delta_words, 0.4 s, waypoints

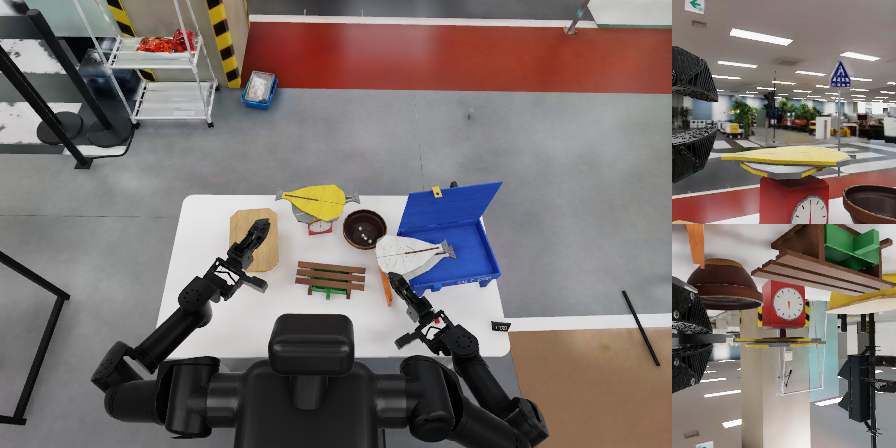R 209 1223 505, -56 0 83, 0 -100 0, 9. L -199 1136 649, 50 -1 87, 1 100 0, 25. Camera 1374, 2 87 49, 100 -2 0

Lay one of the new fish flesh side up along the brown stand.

R left 151 up 4 near 12 cw 11 tipleft 1 close 9 L right 0 open 1
